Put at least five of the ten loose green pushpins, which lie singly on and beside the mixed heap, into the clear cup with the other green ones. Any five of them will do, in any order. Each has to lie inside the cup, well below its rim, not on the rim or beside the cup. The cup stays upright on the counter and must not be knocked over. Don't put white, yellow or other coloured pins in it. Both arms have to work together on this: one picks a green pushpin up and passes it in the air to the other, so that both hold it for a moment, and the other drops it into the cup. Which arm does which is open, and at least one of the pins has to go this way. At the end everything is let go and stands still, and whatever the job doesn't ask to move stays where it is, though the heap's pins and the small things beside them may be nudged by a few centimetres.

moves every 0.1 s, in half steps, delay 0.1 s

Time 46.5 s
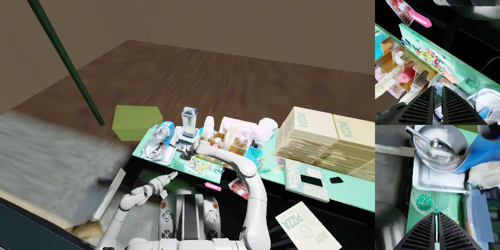C547 R481782427464586536533476591004e575697344 L480772385554550568423561516015e390742257

R501504496
R506506499
hold
hold
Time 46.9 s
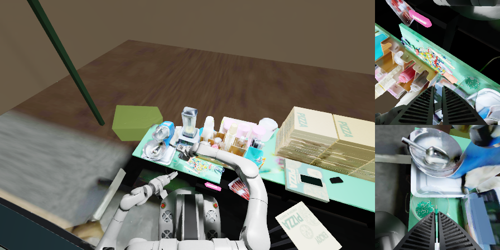C547 R479781427462584538537476590004e576699343 L480772385554550568423561516015e390742257

R495510504e489506502
R477530515e465518504
R455550525e439530503
R439564520e423540501
R439562513e426538497
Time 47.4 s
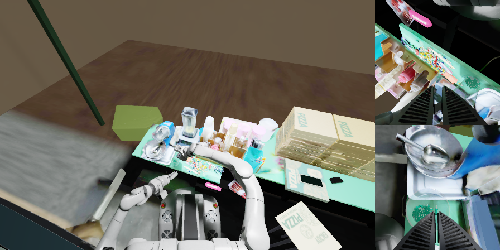C547 R475788431463584539538476589004e570703343 L480772385554550568423561516015e390742257

R455546505e446528496
R476520500e472512497
R491506499
hold
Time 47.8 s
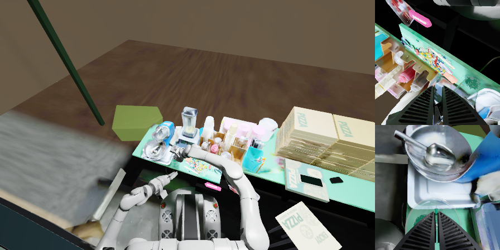C547 R468795432462584539538476589004e561707343 L480772385554550568423561516015e390742257

hold
hold
R498500499500500500514
R498500499500500500512
R500500500500500500510
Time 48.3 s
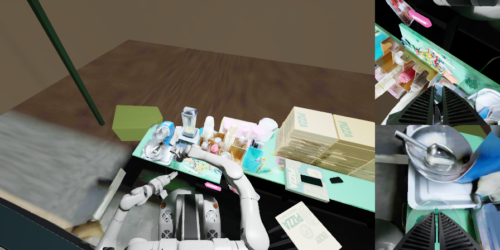C547 R468795432462584538538476589009e561707343 L480772385554550568423561516015e390742257

hold
hold
hold
R515464489498500499500
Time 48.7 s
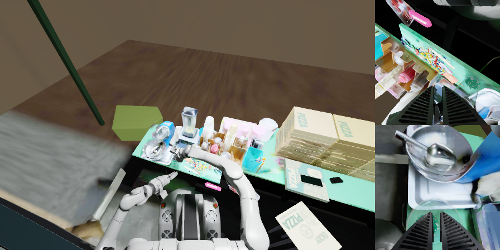C547 R468795432462584538538476589013e562707343 L480772385554550568423561516015e390742257

R531428478497500498500
R556414473489502487500
R574424472481504479500
R546452484486502485500
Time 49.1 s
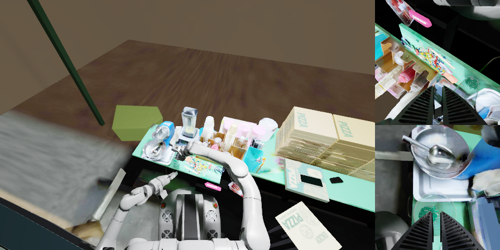C547 R475784426467588533536480591013e565699344 L480772385554550568423561516015e390742257

R516476499496502495500
R504496501
R504500501
hold
